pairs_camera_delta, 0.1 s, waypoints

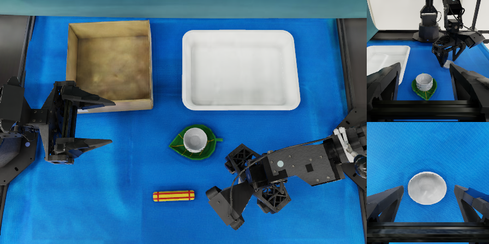R 155 141 755, -2 29 96, -62 -75 22, 70. L -143 0 604, 100 0 0, 0 96 -28, 67. Camera 798, 0 -28 -96

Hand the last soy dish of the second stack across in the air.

R: position x=+6 y=+0 z=+7 rotation rx=+0.1 ry=+1.0 rz=-0.1 grip=-1 | L: position x=+0 y=+0 z=+1 rotation rx=-0.1 ry=-0.1 rz=+0.0 grip=+1
